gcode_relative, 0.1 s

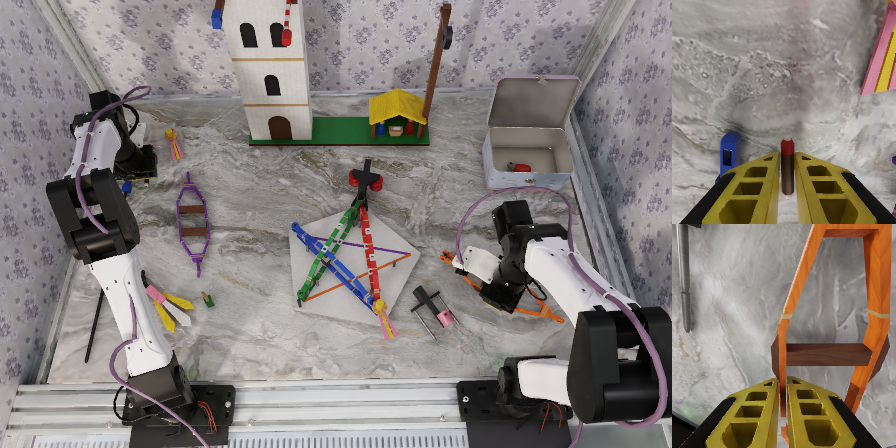R 188 -298 37, 2 -1 -100, 82 -56 2, 4. L 507 452 23, 23 2 -97, 13 -99 1, 9. Camera -152 2 953, 49 1 -87, -1 -100 -2

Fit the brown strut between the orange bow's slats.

T1 G91 G1 X5.9 Y19.0 Z15.1 A0.0 B-0.3 C1.3 S0.0
T2 G91 G1 X-13.3 Y-10.6 Z15.2 A0.1 B0.4 C-2.2 S0.0
